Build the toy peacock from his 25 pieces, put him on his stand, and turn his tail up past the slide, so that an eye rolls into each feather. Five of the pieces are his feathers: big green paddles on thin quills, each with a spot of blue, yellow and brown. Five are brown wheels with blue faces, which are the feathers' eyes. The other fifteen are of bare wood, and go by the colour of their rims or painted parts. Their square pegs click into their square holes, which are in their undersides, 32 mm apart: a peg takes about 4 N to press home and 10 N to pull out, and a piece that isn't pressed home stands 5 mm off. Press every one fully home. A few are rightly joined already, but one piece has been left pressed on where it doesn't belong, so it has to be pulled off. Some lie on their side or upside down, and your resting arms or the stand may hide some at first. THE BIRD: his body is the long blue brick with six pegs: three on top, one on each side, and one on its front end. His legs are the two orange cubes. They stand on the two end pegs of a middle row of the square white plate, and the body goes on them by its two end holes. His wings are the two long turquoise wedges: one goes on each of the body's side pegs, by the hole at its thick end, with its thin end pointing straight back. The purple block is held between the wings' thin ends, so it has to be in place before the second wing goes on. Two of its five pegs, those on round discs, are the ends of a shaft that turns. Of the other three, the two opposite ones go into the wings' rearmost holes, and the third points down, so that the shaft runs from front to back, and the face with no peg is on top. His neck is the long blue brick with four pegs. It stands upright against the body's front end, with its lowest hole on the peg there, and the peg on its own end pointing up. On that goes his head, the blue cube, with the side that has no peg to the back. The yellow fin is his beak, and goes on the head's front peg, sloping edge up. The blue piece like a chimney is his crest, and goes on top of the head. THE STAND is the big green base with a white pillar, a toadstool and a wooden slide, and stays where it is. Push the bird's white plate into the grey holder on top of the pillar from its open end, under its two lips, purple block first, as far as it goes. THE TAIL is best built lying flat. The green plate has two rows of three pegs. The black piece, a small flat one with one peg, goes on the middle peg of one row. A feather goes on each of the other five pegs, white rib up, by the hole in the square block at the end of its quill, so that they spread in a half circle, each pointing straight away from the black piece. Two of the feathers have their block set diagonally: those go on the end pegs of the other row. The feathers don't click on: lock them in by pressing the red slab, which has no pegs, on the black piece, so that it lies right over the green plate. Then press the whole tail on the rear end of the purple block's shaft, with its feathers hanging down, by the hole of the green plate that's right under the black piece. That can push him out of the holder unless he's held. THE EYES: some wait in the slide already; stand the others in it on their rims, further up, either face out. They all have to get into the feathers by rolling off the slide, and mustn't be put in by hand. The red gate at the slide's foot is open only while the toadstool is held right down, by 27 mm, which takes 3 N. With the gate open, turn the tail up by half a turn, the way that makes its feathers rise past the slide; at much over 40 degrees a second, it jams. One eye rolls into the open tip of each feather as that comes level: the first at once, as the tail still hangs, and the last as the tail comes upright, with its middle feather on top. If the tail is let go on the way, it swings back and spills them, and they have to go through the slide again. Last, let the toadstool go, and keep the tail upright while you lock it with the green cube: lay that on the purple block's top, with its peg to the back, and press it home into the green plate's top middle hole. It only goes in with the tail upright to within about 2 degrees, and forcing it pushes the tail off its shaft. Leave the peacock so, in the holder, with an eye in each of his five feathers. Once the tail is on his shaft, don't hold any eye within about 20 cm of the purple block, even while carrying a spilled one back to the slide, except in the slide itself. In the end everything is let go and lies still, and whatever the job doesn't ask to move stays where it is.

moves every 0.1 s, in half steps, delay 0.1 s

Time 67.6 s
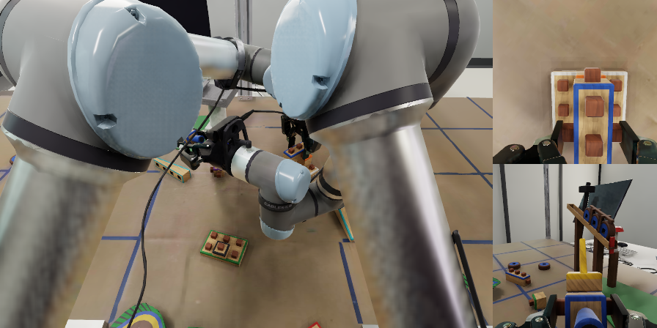C542 R458602391422511562562497579054 L536629405499600501562501422054

L500508500
L500506500
L500506498
hold
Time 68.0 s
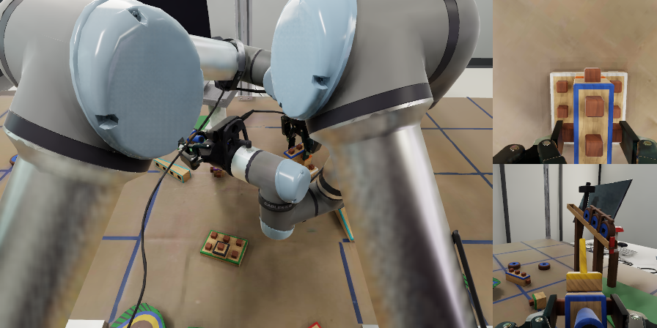C542 R458602391422511562562497579054 L536630405499600501562501422054

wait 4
L500502500
L500504500
L500504500
L500506500
L500506500
L500506502
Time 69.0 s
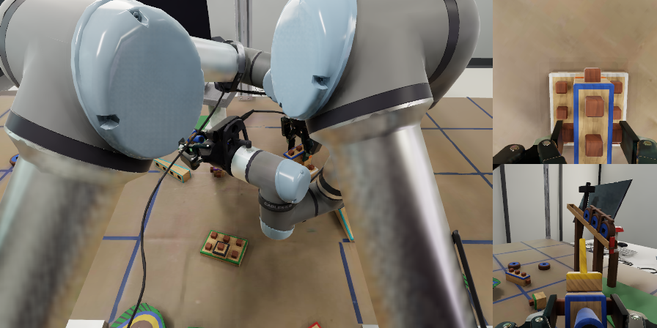C542 R458602391422511562562497579054 L536631405499600501562501421054

L500508502
L500510502
L498510500
L498510500
L498510500
